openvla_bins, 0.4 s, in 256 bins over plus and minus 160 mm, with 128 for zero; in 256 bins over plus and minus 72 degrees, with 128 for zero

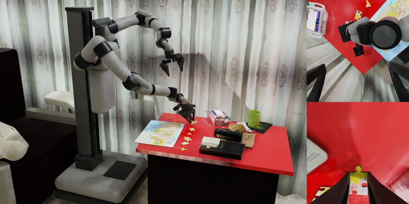R 238 117 2016, 38 84 38, 69 -53 49, 23. L 129 -178 1916, 29 93 21, -87 35 -34, 89. Camera 830, 0 -94 -34

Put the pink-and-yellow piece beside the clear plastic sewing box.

128 131 126 127 129 128 101 128 128 128 128 128 128 253
